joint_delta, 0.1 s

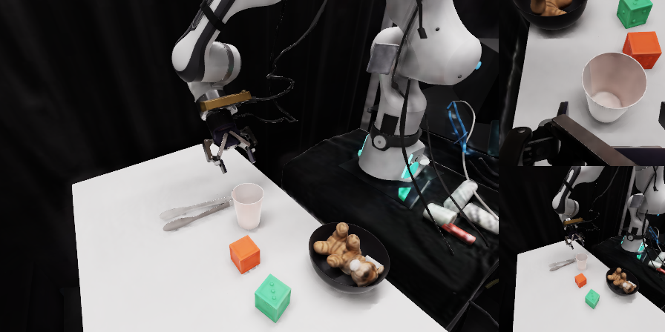R joints -11 25 -27 -122 46 103 23, 428 -144 151, -1 72 -70, 100 0 -1, 83. Camera 690 363 556, -41 -71 -57, -86 51 -3

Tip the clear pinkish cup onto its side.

R469558508560512458485500
